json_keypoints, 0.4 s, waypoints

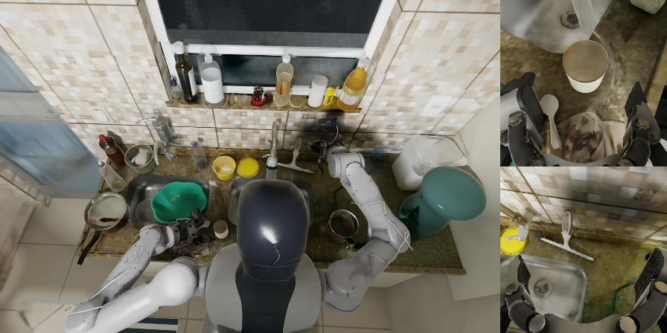R 557 -235 335, 81 13 -57, 16 -99 1, 121. L 251 220 97, 38 -77 -51, -89 -45 0, 90. Camera -142 26 1286, 51 3 -86, 4 -100 0
{"right": {"points": [459.4, -250.1, 404.1, 545.2, -165.3, 334.9, 568.1, -304.0, 336.1]}, "left": {"points": [204.7, 312.0, 158.6, 201.4, 195.1, 97.2, 300.1, 244.8, 96.7]}}

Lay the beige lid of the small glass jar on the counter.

{"left": {"points": [240.8, 272.1, 222.3, 207.9, 188.1, 125.4, 314.4, 221.8, 124.4]}}
